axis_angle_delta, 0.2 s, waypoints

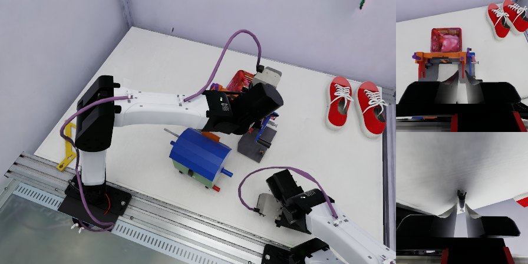R 135 -312 14, 29 -26 -92, 96 4 29, 21. L 337 -75 183, 86 -19 -48, -21 -98 1, 16. Camera -153 -67 800, 50 17 -85, 33 -94 1

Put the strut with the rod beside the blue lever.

right position: 0.2 -0.1 -0.2; rotation: 0.64 -0.77 0.01 0.9; gripper: 2.0
left position: 0.0 0.0 0.0; rotation: -0.36 0.54 -0.76 0.1; gripper: 1.5
